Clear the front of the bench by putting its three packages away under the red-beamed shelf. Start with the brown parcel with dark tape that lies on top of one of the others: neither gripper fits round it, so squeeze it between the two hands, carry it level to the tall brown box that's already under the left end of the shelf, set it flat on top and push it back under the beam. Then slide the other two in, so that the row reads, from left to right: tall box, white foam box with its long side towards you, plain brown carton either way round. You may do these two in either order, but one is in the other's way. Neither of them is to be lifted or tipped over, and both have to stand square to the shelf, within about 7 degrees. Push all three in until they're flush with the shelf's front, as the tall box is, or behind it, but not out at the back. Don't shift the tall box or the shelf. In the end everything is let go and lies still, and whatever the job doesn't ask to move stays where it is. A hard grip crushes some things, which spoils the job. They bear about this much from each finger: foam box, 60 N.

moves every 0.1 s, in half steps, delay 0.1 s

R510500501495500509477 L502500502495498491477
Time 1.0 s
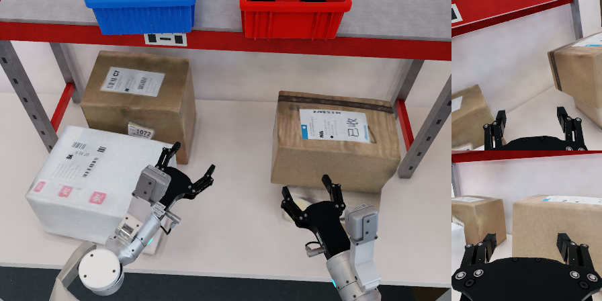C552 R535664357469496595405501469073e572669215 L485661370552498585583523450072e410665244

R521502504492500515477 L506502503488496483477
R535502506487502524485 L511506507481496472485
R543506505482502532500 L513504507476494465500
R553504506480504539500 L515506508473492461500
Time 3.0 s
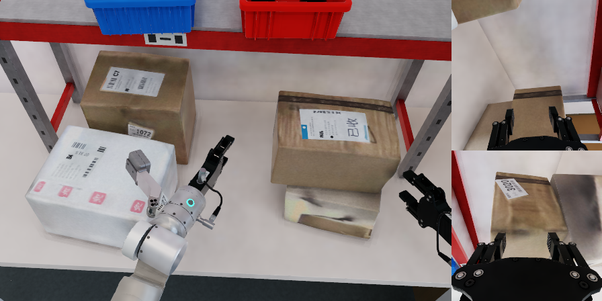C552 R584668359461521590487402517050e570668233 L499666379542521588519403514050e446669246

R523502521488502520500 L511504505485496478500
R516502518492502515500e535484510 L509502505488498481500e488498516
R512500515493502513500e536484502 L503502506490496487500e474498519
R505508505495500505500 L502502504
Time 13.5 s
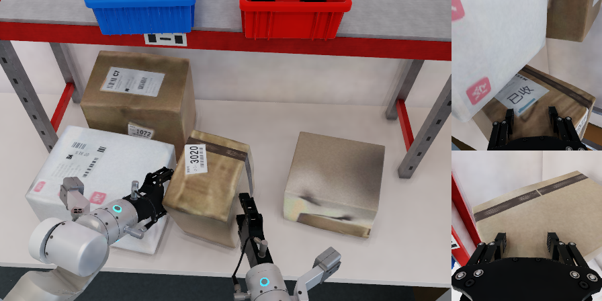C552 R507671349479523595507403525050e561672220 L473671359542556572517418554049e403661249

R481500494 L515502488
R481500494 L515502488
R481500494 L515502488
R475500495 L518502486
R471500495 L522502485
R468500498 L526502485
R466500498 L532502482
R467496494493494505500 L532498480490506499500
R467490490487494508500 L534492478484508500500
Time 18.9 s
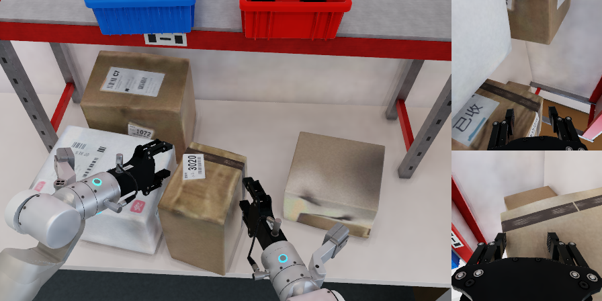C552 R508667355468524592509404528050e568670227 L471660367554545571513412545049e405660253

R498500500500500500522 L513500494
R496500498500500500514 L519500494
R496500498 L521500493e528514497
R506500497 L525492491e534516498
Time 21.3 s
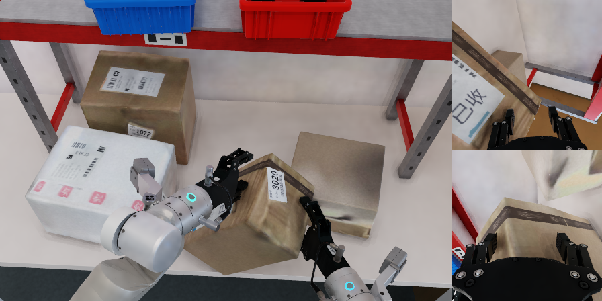C552 R534676347468523592509404528071e583664211 L509653356554545571513412546049e426664259

R523518491 L506498499
R511510495 L504500500
R502504498e493504495 L504498500
hold
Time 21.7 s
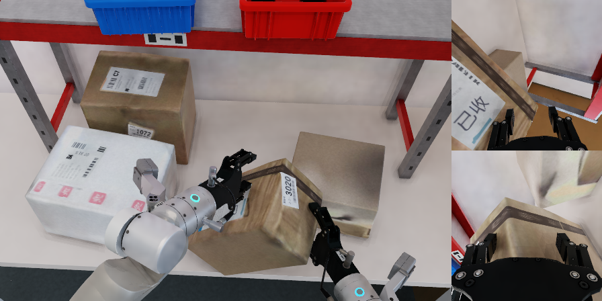C552 R537678346468524592509404528071e584663209 L509653356554545571513412545049e425663260

hold
hold
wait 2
R510508497 L490504497504500500500
R519514494 L477508497508498499500
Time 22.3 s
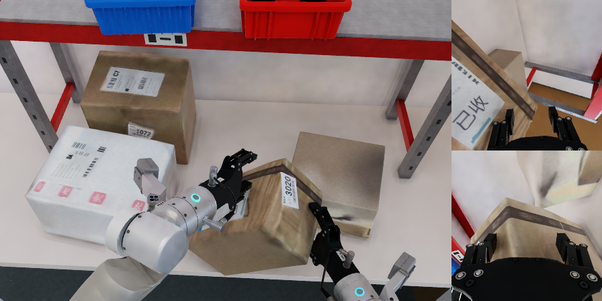C552 R538678346468524592509404528071e583663208 L509652356554544572513412545049e425663259

R527520491 L465514494510494499500
R529520492 L463514494512494499500
R529522492 L465514492510494501500
R529524492 L463514492510494501500
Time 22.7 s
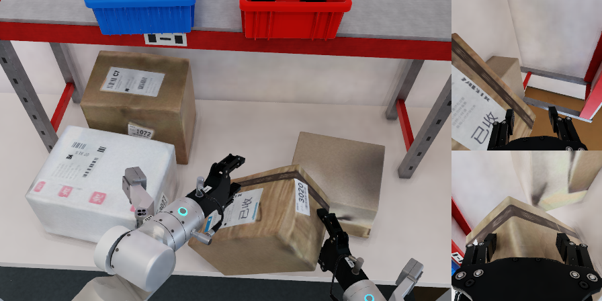C552 R542681344468524592509404528071e585662206 L503654355552538576511408538049e420665253

R527528493 L465512494512494499500
R525530491 L463516494510494501500
R521530491 L463514492510494501500
R519530492 L463512492512494499500
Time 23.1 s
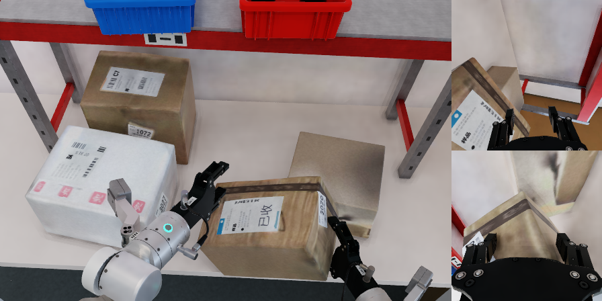C552 R548687342468524592509404528071e586661204 L496656354548530582508405530049e414666245

R515526494e493502493 L469512492510496499500
R514522496e491504495 L473512493506496501500
R506508499 L484506498
L494502499
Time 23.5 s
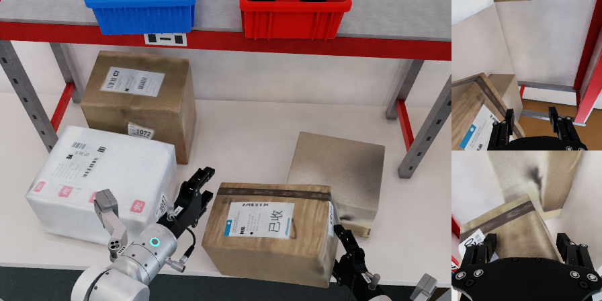C552 R551692341468525591509405529072e586661203 L491658353547526585507404526049e411667240

R498494500
R498494500
R496494502
R498494502
R498494502
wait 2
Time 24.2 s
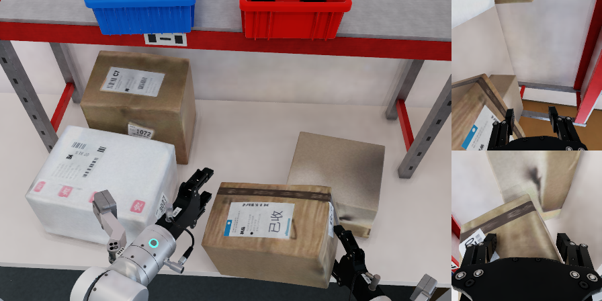C552 R551692341468524592509405528072e586661203 L491658353546526585508404525049e411667239

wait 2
R506508499 L500508500
R510514497 L502516500
R514522496 L502526500
R513524494 L504530498
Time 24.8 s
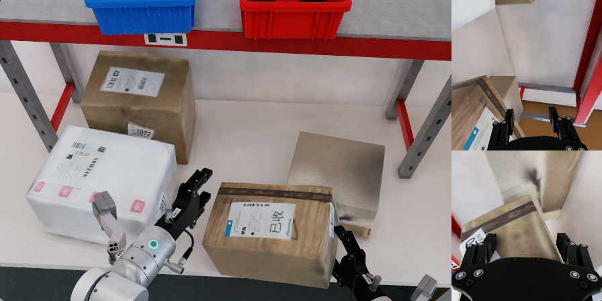C552 R551693341468523592509404528072e586661203 L490659353546525585507403525049e411667239

R513524494 L506536497
R513524494 L506542497
R513524494 L506550497
R513524494 L508554497
